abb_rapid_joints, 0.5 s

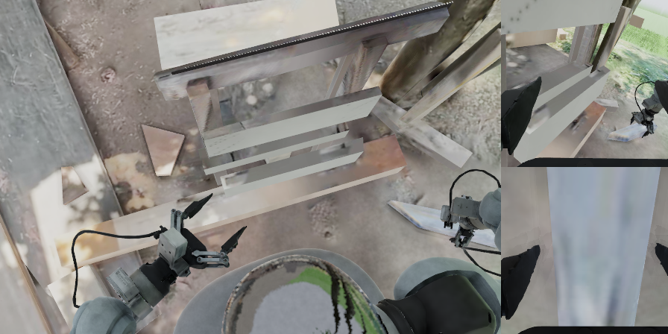R joints -91 39 24 62 -13 -2 -38, 72 -597 24, 0 0 -100, 82 -57 0, 92. L joints 99 -25 -30 -140 -55 2 22, 267 14 562, 39 -91 -15, -87 -42 26, 92. Camera 122 25 1492, 22 -8 -97, -36 -93 0
T_ROB_R: MoveAbsJ [-91.4,38.5,24.0,62.1,-13.0,-2.3,-37.9], vmax, fine, tool0;
T_ROB_R: g_MoveTo 92.2;
T_ROB_L: MoveAbsJ [99.3,-25.4,-30.2,-139.5,-55.3,2.4,22.0], vmax, fine, tool0;
T_ROB_L: g_MoveTo 92.2;

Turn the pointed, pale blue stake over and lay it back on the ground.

T_ROB_R: MoveAbsJ [-90.7,38.8,23.6,61.5,-13.3,-2.2,-37.8], vmax, fine, tool0;
T_ROB_R: g_MoveTo 25.3;
